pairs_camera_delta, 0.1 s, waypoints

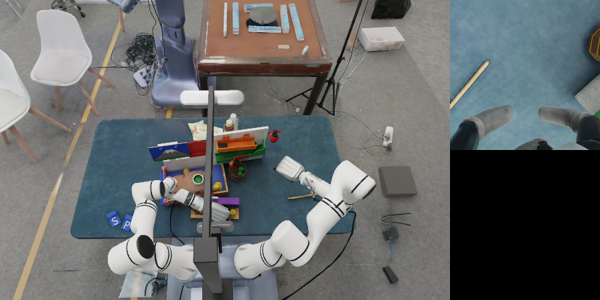R 266 117 1200, -4 38 92, -78 -59 21, 26, tips 2 97 122, -13 120 150, -15 79 83, -30 81 74, -49 81 77. L -6 301 1292, 21 26 94, 79 52 -32, 30, tips 4 92 123, 27 120 145, 27 71 84, 38 80 72, 51 86 60. Camera 1290, 0 -52 -85

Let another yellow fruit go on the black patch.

R: position x=-1 y=+0 z=+0 rotation rx=+0.4 ry=+0.0 rz=-0.5 grip=+1 thumb thumb_x=+0 thumb_y=+1 thumb_z=-1 index index_x=+0 index_y=+0 index_z=+0 ring ring_x=+0 ring_y=+0 ring_z=+0 little little_x=+0 little_y=+0 little_z=+0 | L: position x=+0 y=-2 z=-9 rotation rx=+0.2 ry=-0.7 rz=-0.2 grip=-30 middle middle_x=+0 middle_y=+0 middle_z=+0 ring ring_x=+0 ring_y=+0 ring_z=+0
